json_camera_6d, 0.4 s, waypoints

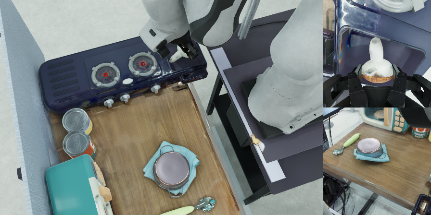R 70 -176 958, 25 23 94, -58 -74 33, 51. Camera 847, 0 -41 -91
{"arm": {"position": [0.070, -0.176, 0.958], "rotation": [-0.775, 0.630, 0.055, -0.580, -0.742, 0.335], "gripper": 0.051}}

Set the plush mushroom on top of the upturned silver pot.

{"arm": {"position": [0.071, -0.176, 0.955], "rotation": [-0.775, 0.630, 0.055, -0.580, -0.742, 0.335], "gripper": 0.012}}
